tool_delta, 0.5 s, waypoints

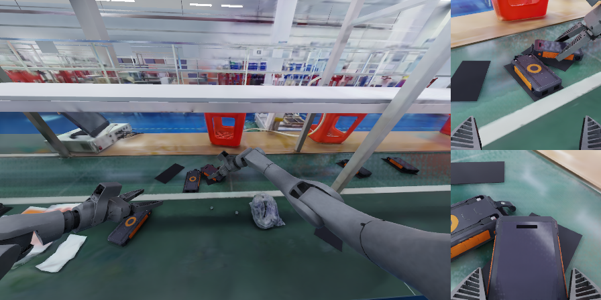R -67 618 633, -59 71 38, 55 0 84, 99. L -332 508 359, 37 58 73, 89 0 -45, 119. Base. Camera 639, 1 56 83, 100 -2 0

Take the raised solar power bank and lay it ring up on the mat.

R559502422514518519459 L589550553471527460501 B500500500
